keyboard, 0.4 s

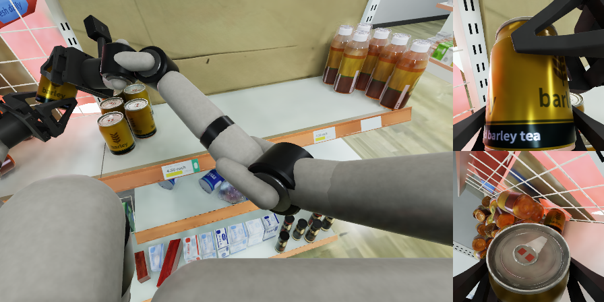R -352 223 446, -94 18 28, 32 72 62, 66. L -365 263 424, 47 -5 88, 88 1 -47, 66. Base. Camera 422, -1 71 70, 100 2 0

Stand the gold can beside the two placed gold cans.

R> d1 f2 w1 x15 L> d1 r2 i1 z14
